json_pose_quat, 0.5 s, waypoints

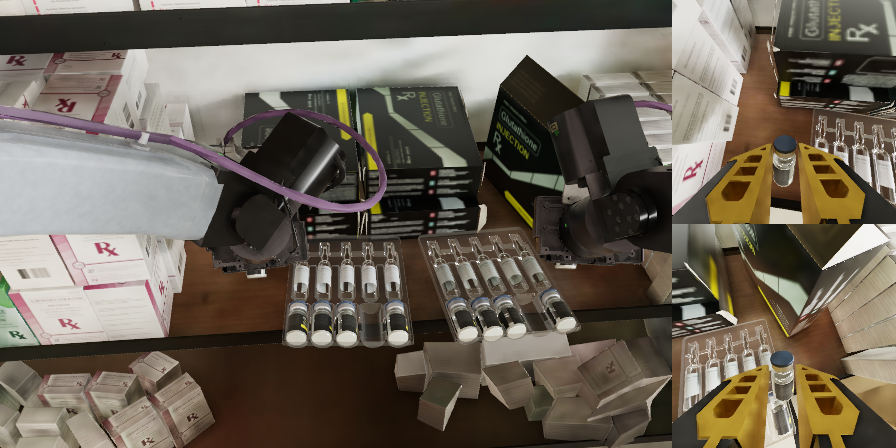R 341 -296 100, 61 -22 -76, -24 -97 9, 21. L 375 64 87, 64 10 -76, 11 -99 -4, 20. Camera -86 6 569, 70 -6 -71, -8 -100 0
{"right": {"position": [0.341, -0.296, 0.100], "rotation": [0.083, 0.933, -0.098, 0.335], "gripper": 0.021}, "left": {"position": [0.375, 0.064, 0.087], "rotation": [0.036, -0.936, -0.046, -0.346], "gripper": 0.020}}

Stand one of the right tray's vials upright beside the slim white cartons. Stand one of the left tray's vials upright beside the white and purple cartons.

{"right": {"position": [0.370, -0.368, 0.115], "rotation": [0.134, 0.849, -0.166, 0.483], "gripper": 0.012}, "left": {"position": [0.413, 0.101, 0.107], "rotation": [0.064, -0.859, -0.089, -0.500], "gripper": 0.009}}
